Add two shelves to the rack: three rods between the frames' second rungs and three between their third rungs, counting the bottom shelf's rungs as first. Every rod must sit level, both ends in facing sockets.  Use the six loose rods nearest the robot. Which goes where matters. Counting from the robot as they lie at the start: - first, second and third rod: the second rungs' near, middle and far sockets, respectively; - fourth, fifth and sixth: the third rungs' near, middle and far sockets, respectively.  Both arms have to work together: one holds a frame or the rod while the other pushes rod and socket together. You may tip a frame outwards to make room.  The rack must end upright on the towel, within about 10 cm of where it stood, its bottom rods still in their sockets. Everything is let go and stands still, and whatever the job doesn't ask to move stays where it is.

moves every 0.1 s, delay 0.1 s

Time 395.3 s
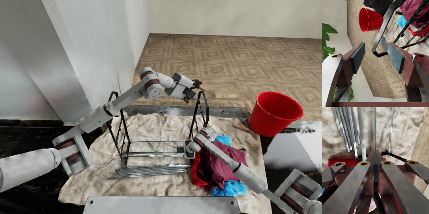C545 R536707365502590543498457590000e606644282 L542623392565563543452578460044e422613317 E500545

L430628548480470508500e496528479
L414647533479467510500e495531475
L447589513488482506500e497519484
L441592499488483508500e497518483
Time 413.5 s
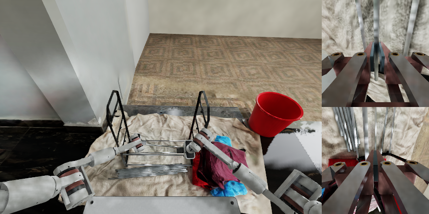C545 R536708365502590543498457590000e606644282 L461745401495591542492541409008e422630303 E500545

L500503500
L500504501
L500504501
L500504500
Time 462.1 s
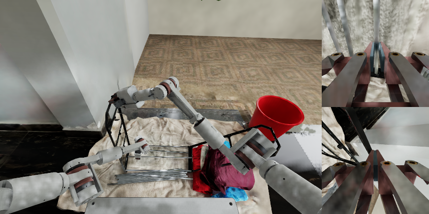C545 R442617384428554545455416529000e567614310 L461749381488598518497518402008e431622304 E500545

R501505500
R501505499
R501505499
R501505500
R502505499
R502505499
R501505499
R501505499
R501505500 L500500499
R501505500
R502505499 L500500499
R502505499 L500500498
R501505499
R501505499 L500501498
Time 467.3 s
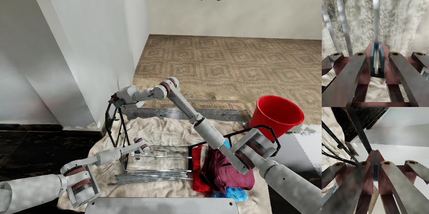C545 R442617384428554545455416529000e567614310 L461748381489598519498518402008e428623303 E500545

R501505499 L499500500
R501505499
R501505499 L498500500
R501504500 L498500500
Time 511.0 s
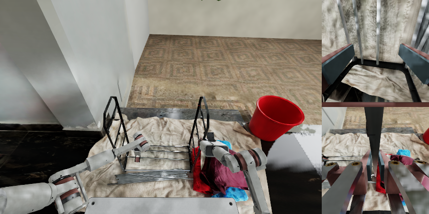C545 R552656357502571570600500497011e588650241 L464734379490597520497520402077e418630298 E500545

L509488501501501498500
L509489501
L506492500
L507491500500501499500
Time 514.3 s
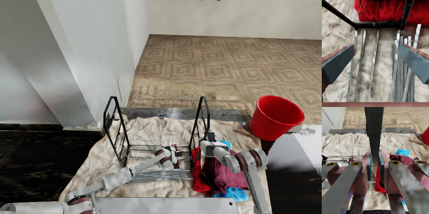C545 R553655356503571570600500497011e588650240 L530725368541585533510532406077e434636284 E500545

R500500497500501500491
R500500497
R500500497
R500499497
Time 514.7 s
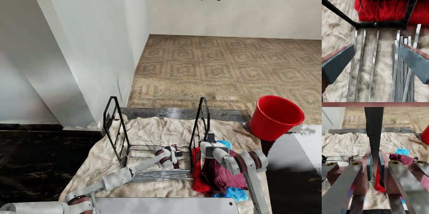C545 R552655355503571570600500496011e587650239 L530725368541585533510532406077e434636284 E500545

R500500497e493499495
Re493499496
hold
hold
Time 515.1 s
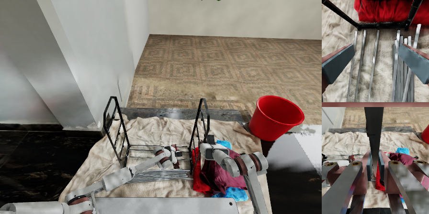C545 R552656354503572570600500496011e586650237 L530725368541585533510532406077e434636284 E500545

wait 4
R500501500
R500502500
R500503500
R500503500
R500502500
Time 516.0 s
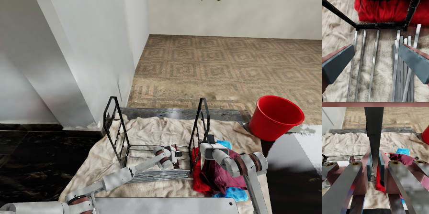C545 R552656354503571570600500496011e586650237 L530725368541585533510532406077e434636284 E500545

R500502500
R500503500
R499502500
Re494499498
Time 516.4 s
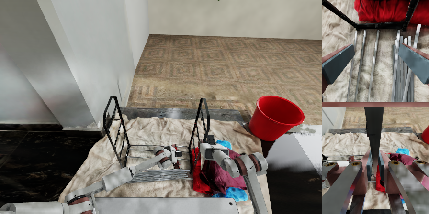C545 R552656354503571570600500496011e586650236 L530725368541585533510532406077e434636284 E500545

R498500500e494499498
R497500499
R498500500
R498501500
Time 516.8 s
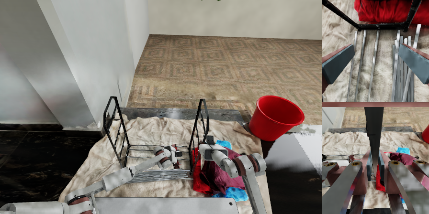C545 R552657354503572570600500496011e585650236 L530725368541585533510532406077e434636284 E500545

hold
R498500500
hold
hold
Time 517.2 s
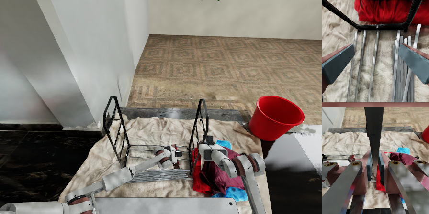C545 R551657354503572570600500496011e585650236 L530725368541585533510532406077e434636284 E500545

hold
hold
hold
R500501500
hold
R500501500
hold
R500501500
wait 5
R500500500500499500490
hold
hold
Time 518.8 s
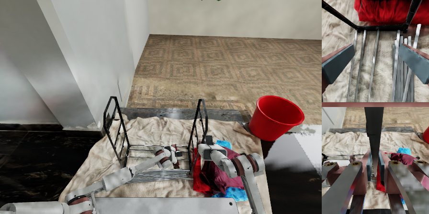C545 R551657354502571570600500497011e585650236 L530725368541585533510532406077e434636284 E500545

hold
hold
R499500500500499500490
hold
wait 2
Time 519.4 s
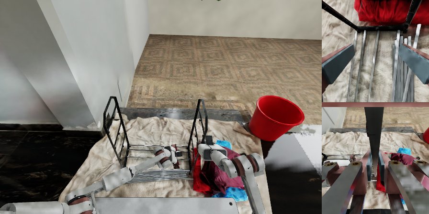C545 R550657354502571570600500498011e585650236 L530725368541585533510532406077e434636284 E500545

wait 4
L500500500500500500460
L500500500500500500460
L500500500500500500460
L500500500500500500460
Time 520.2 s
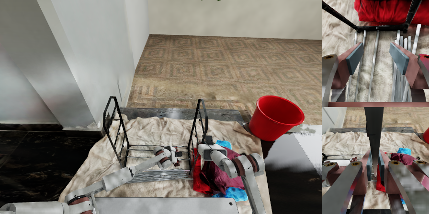C545 R550657354502571570600500498011e585650236 L530725368541585533510532406034e434636284 E500545

L500500500500500500467
L500500500500500500481
hold
hold
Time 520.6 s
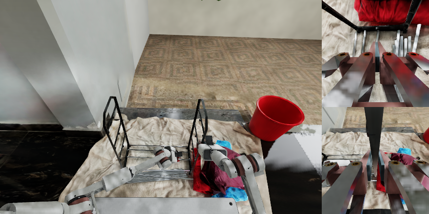C545 R550657354502571570600500498011e585650236 L530725368541585533510532406000e434636284 E500545

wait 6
L500495502e499500500
L499483506503502501500e497500502
L498468512506505503500e493500504
L494454516508507505500e491499507
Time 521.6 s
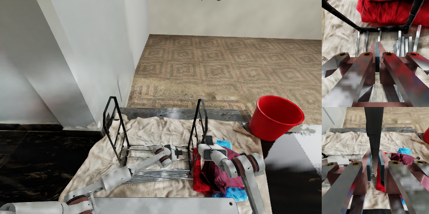C545 R550657354502571570600500498011e585650236 L529718371539585535507535407000e432636285 E500545

L492440518510508506500e488499508
L488431515511509507500e486498509
L484424511512510508500e485498510
L479421507513509509500e484498510
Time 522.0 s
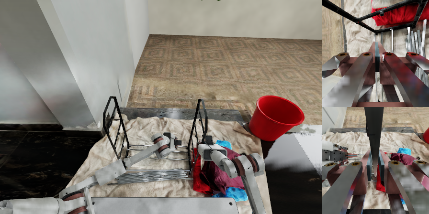C545 R550657354502571570600500498011e585650236 L524690377535583543490549413000e427635288 E500545

L476422501513508508500e484497510
L473426496512508507500e483497509
L472433492510507507500e485497509
L472442489508506507500e488496508
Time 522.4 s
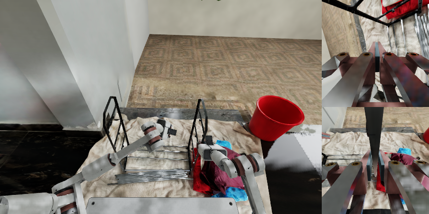C545 R550657354502571570600500498011e585650236 L512659375530579553473560425000e420634292 E500545

L475453489507505505500e489497507
L481466491505504503500e491498505
L489480494503502502500e495499503
L496492498e499499501
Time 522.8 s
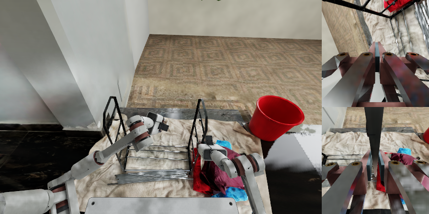C545 R550657354502571570600500498011e585650236 L504644371529577557466564431000e417633294 E500545

hold
hold
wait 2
L512494502501504499500e502496505
L541478503504515496500e506487517
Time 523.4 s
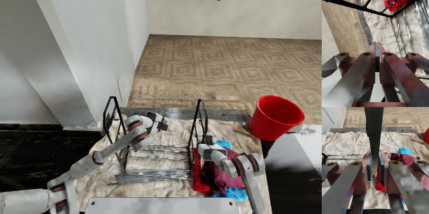C545 R550657354502571570600500498011e585650236 L505643371530576557464565433000e418631297 E500545

L570456502507526493500e510476529
L584439496509532491500e514467537
L583432490510531490500e514464536
L567438487510525491500e512467530
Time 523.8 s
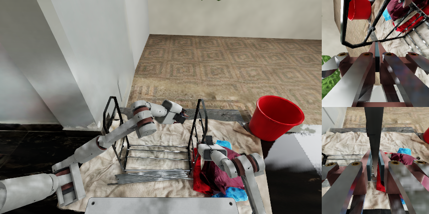C545 R550657354502571570600500498011e585650236 L539620369563564545449577461000e421622307 E500545

L541458489507516494500e507478518
L515483496502506497500e503491507
L502497500
hold
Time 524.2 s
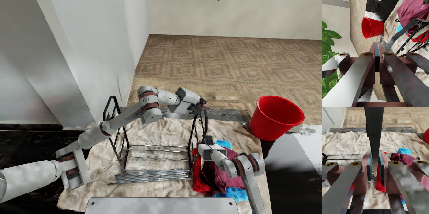C545 R550657354502571570600500498011e585650236 L550609366572557539449582473000e424614313 E500545

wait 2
L501503505
L502505510
L502506513
L503506512e507503496
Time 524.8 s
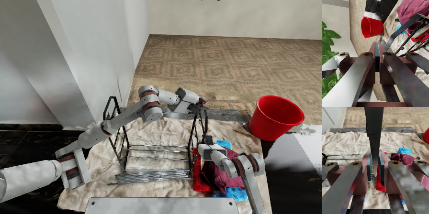C545 R550657354502571570600500498011e585650236 L550611369572558538449582473000e424615313 E500545

L502505509e508504495
L502505507
L502505508
L502505508
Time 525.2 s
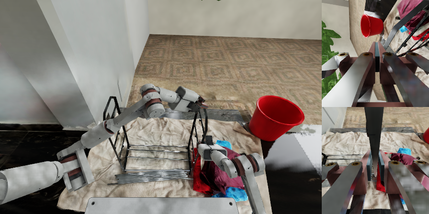C545 R550657354502571570600500498011e585650236 L551614373572558539449582473000e425615312 E500545

L501504508
L501504507
L501504506
L500505503
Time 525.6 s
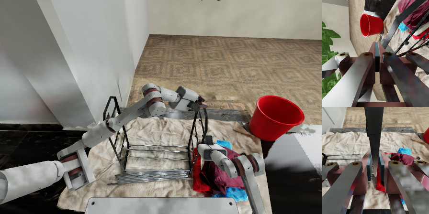C545 R550657354502571570600500498011e585650236 L552616376572558539449582473000e426615313 E500545

L500505501
L500505501
L500505501
L499504500
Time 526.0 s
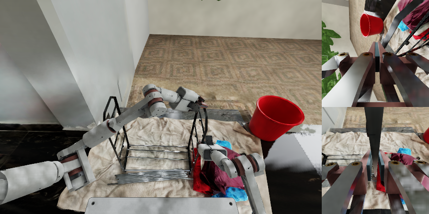C545 R550657354502571570600500498011e585650236 L552617376572557538449582473000e426615312 E500545

L499503499
L499504499e502505495
L498504499e502505495
L499504499
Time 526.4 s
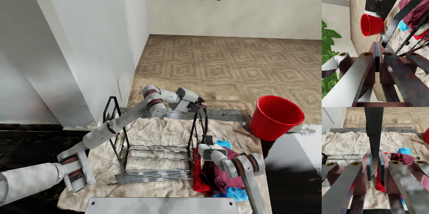C545 R550657354502571570600500498011e585650236 L552617376573556539450583473000e426616311 E500545

L498505500
L498505500
L498506499
L498506499
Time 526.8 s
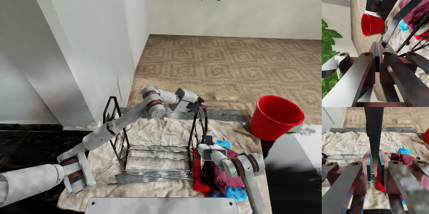C545 R550657354502571570600499498011e585650236 L552617376573555539451583474000e425617310 E500545

L497507499
L497507499
L498506499
L499505499
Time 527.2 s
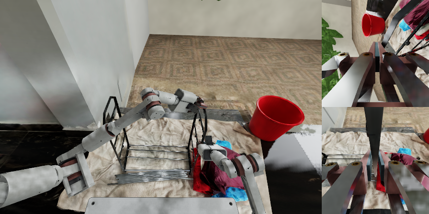C545 R550657354502571570600499498011e585650236 L551617376574555539452584474000e425618310 E500545

L499505499
L499505500
L499505500
L499504499
L498504499
L498505499
L499505500
L499505500
L499505500
L499505499
L498505499
R500500500500499500535 L498504500
R500499500500499500535 L499504500
R501500500500499499528 L499505499
R500500500500500499510 L499505499
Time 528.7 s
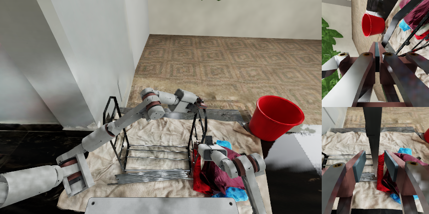C545 R550657354501571570600500498043e586650236 L551617376574555539452584474000e425618310 E500545

L499505500
L499505500
L499505499
L498505499
L498504499
R500500499 L499504499
R500501498 L499505500
R500502496 L499505500
R500503494 L499505499
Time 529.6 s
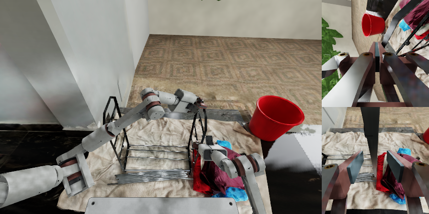C545 R550657353502571570600499498044e586650235 L551617376574555539452584474000e425618310 E500545

R500504493 L499505499
R500502496 L499504499
R500502496 L499504499
R500502495 L499505500
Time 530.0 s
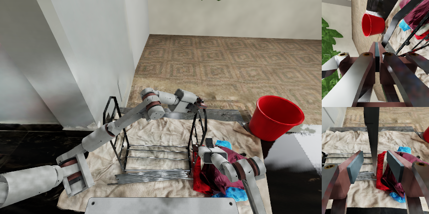C545 R550658351502571570600499498044e586650233 L551617376574555539452584474000e425618310 E500545

R500502495 L499505500
R500502496 L499505499
R500502496 L499505499
R500502496 L499504499
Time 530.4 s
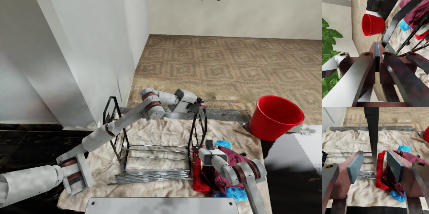C545 R550659350502571570600499498044e587650231 L551617376574555539452584474000e425618310 E500545

R500501497e495499493 L499504499
R500501497e495499493 L499505500
R499502496 L499505500
R500502496 L499505499
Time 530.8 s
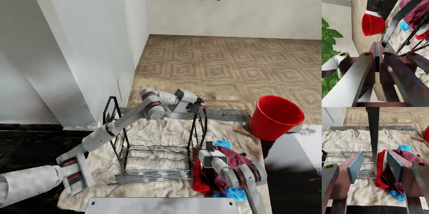C545 R550660348502571570600499498044e586649228 L551617376574555539452584474000e425618310 E500545

R500502496 L498505499
R500501496 L498504499
R500502496 L499505499
R500502496 L499505499
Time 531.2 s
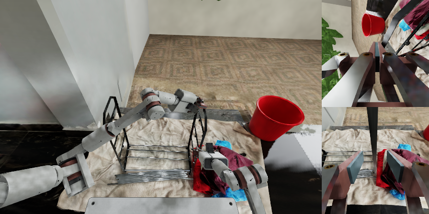C545 R550660347502571570600499498044e587649227 L551617376574555539452584474000e425618310 E500545

R500501498 L499505500
L499505500
Re496499497 L499504499
Re496499497 L499504499
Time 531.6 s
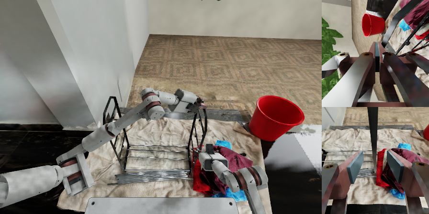C545 R550661346502571570600499498044e587649226 L551617376574555539452584474000e425618310 E500545

L499505499
L499505499
L499505500
L499505500
L499504499
L498504499
L498505499
L499505500
L499504499
L499505499
R491509498496495498500e503501508 L499505499
R471531490488483494500e510504528 L499504500
R456552481479471488500e517505549 L499505500
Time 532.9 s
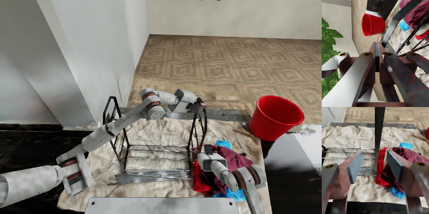C545 R544667344497577564599496510044e588649232 L551617376574555539452584474000e425618310 E500545

R464562471474464482500e521502564 L499505499
R484557468473464480500e522497566 L499505499
R504543472477470481500e519494558 L499505499
R510523485485481488500e513494538 L499504499
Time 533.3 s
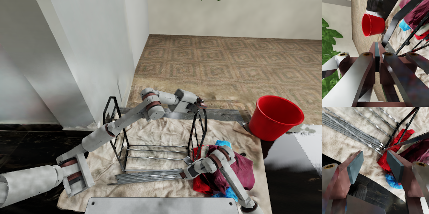C545 R535691330498596526577485561044e595649252 L551617376574555539452584474000e425618310 E500545

R507507496494493495500e505497515 L499505500
R502501501 L499505500
L499504499
L498505499
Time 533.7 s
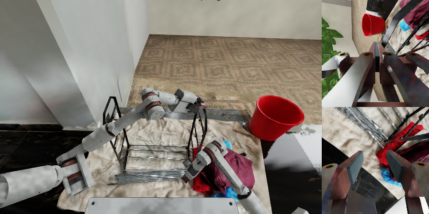C545 R537693329501598521573485567044e597648260 L551617376574555539452584474000e425618310 E500545

L498505499
L499504499
L499504500
L499505500
L499505499
L499505499
L499504499
L499505499
L499505500
L499504499
R498502501500499500500e500500500 L499504499
R492509504499495500500e498499505 L499505499
R484518507498490499500e496497512 L499505499
R477525511497486498500e492496519 L499504500
R474531513496483498500e490494523 L499505500
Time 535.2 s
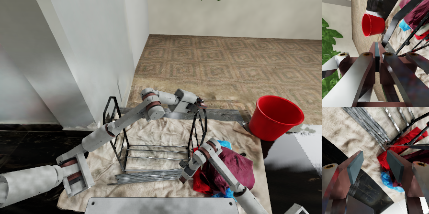C545 R531700331500598518563486577044e595647264 L551617376574555539452584474000e425618310 E500545

R474536516496481497500e489492527 L498505499
R478540518496480496500e488490530 L498504499
R482542519496480496500e487488530 L499505499
R489542521497482495500e487487530 L499505500
